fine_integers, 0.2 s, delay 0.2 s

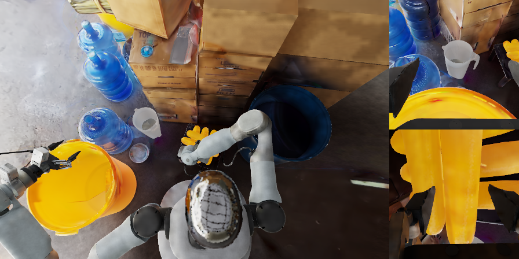R 364 15 307, 34 -16 -93, -83 41 -37, 58. L 296 566 725, 71 -41 -57, -50 -87 0, 92. Camera 77 39 1565, 31 0 -95, -3 -100 -1
36432,1539,30681,-15296,24631,-4737,5842,29552,56637,72469,25036,-6643,13031,9220

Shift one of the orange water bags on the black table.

36927,1370,29528,-15292,24652,-4750,5702,29552,56637,72469,25036,-6643,13031,9220
